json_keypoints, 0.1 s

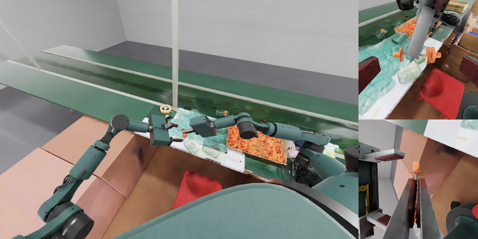R 506 -208 262, 43 73 -54, -6 -57 -82, 1. L 506 -167 273, -11 -88 -47, -99 12 1, 86. Base. Head -21 47. Camera 158 -23 769, 63 -27 -73, -36 -93 3
{"right": {"points": [455.2, -295.1, 326.4, 507.2, -202.3, 270.0, 505.8, -214.0, 253.2]}, "left": {"points": [518.4, -62.2, 329.0, 452.9, -161.2, 273.1, 558.2, -173.7, 272.4]}, "base": [0.0, 0.0, 0.000], "head": [-0.365, 0.821]}

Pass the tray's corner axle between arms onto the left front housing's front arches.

{"right": {"points": [455.1, -295.1, 326.3, 507.1, -202.4, 269.8, 505.9, -213.8, 253.4]}, "left": {"points": [517.9, -63.7, 327.2, 452.2, -162.5, 271.2, 557.4, -175.1, 270.2]}, "head": [-0.363, 0.818]}
